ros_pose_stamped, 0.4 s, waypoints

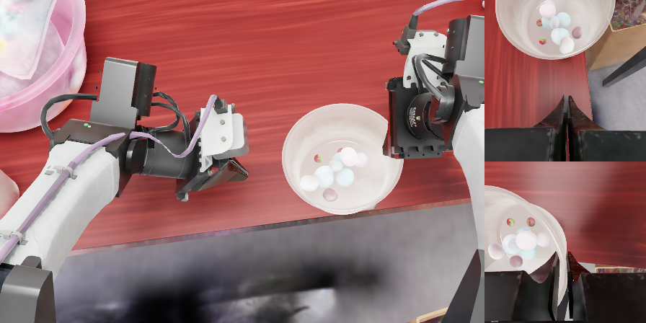R 314 -197 89, 39 24 -89, 13 -97 -20, 8. L 268 8 104, 6 -89 -45, -100 -7 1, 0. Camera -8 -8 860, 36 2 -93, 1 -100 -2
right_pose: {position: {x: 0.3137, y: -0.1971, z: 0.0894}, orientation: {x: -0.971, y: -0.044, z: -0.205, w: 0.112}}
right_gripper: {position: 0.0079}
left_pose: {position: {x: 0.2682, y: 0.0081, z: 0.1039}, orientation: {x: 0.624, y: -0.578, z: 0.382, w: 0.363}}
left_gripper: {position: 0.0000}

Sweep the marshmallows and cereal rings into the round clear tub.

right_pose: {position: {x: 0.3594, y: -0.1873, z: 0.0772}, orientation: {x: -0.972, y: -0.042, z: -0.200, w: 0.115}}
right_gripper: {position: 0.0000}
left_pose: {position: {x: 0.2682, y: 0.0081, z: 0.1038}, orientation: {x: 0.624, y: -0.578, z: 0.381, w: 0.362}}
